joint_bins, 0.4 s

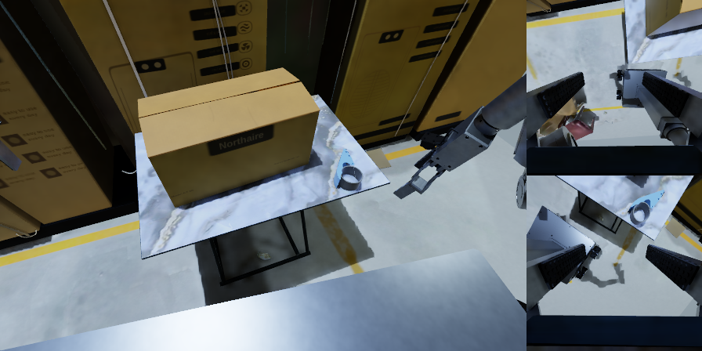R joints 155 -47 -98 -113 80 146 9, 335 -416 298, 22 3 -98, 58 -81 10, 93. L joints -165 -64 126 -101 -80 139 -64, 412 403 440, 2 2 -100, 1 -100 -2, 92. Torso joints 28. Base. Head -12 52. Camera 51 -12 774, 61 -12 -78, -20 -98 0

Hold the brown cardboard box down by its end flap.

128 128 128 128 128 128 128 254 128 128 128 128 128 128 128 252 128 144 123 133 128 128
